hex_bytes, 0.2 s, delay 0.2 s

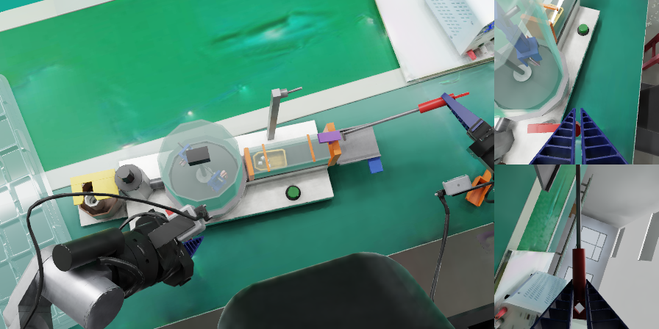R 334 971 337, -67 6 74, -30 -93 -19, 16. L -83 1025 114, 55 77 33, 53 -1 -85, 8. Camera 1119, 0 97 23, 100 0 0

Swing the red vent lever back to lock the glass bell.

8A09F49B96819B445BFFF75478578675C726905EDA
